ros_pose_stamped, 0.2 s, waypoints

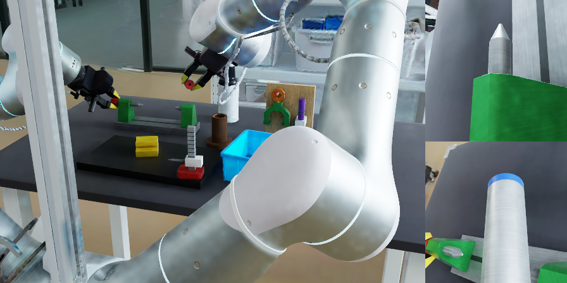R 739 64 158, 21 67 -71, 26 -74 -62, 26. L 760 312 74, 67 -33 -66, -70 -2 -71, 26. Camera -563 -394 560, 88 27 -39, 29 -96 -1
right_pose: {position: {x: 0.7389, y: 0.0641, z: 0.1581}, orientation: {x: -0.921, y: -0.083, z: -0.148, w: 0.352}}
right_gripper: {position: 0.0259}
left_pose: {position: {x: 0.7603, y: 0.3122, z: 0.0740}, orientation: {x: -0.603, y: 0.683, z: -0.379, w: 0.159}}
left_gripper: {position: 0.0259}

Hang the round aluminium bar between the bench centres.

right_pose: {position: {x: 0.7442, y: 0.0851, z: 0.1436}, orientation: {x: -0.900, y: -0.229, z: -0.197, w: 0.314}}
right_gripper: {position: 0.0000}
left_pose: {position: {x: 0.7603, y: 0.3154, z: 0.0739}, orientation: {x: -0.603, y: 0.683, z: -0.379, w: 0.159}}
left_gripper: {position: 0.0000}
